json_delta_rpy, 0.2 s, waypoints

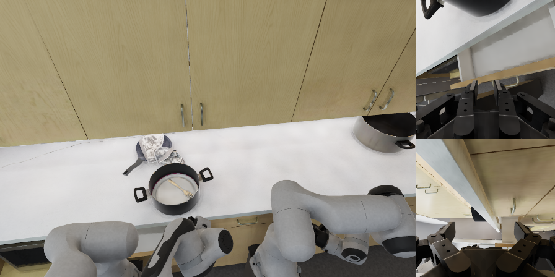R 175 -469 -57, 50 85 15, 2 16 -99, 85. L 99 87 97, 39 54 -75, -18 -75 -63, 25. Camera -373 10 1149, 70 -9 -71, -13 -99 0

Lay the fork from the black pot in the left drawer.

{"right": {"position": {"x": 0.0, "y": 0.0, "z": -0.1}, "rotation": {"roll": 0.0, "pitch": 0.1, "yaw": 0.1}}, "left": {"position": {"x": 26.8, "y": -5.5, "z": 44.8}, "rotation": {"roll": -12.2, "pitch": -0.8, "yaw": 12.6}}}
